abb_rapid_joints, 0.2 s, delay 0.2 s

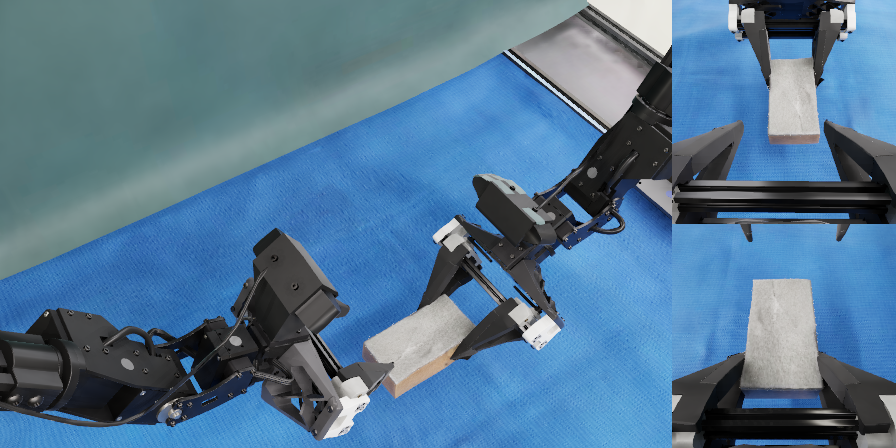R joints 1 16 50 1 -36 -2, -9 -25 62, -2 87 -49, 100 2 0, 46. L joints 1 -5 57 0 -28 0, 0 68 120, 1 -86 -50, -100 -1 0, 68. Camera -292 278 741, 53 -33 -78, -53 -85 0
T_ROB_R: MoveAbsJ [1.3,16.0,49.8,1.2,-36.4,-1.7], vmax, fine, tool0;
T_ROB_R: g_MoveTo 46.2;
T_ROB_L: MoveAbsJ [0.6,-5.2,56.9,-0.2,-27.8,-0.3], vmax, fine, tool0;
T_ROB_L: g_MoveTo 67.6;

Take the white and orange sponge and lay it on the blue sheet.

T_ROB_R: MoveAbsJ [8.8,23.3,50.4,1.0,-43.2,-1.1], vmax, fine, tool0;
T_ROB_R: g_MoveTo 34.0;
T_ROB_L: MoveAbsJ [0.5,-22.6,64.3,0.5,-18.1,-1.1], vmax, fine, tool0;
T_ROB_L: g_MoveTo 68.2;
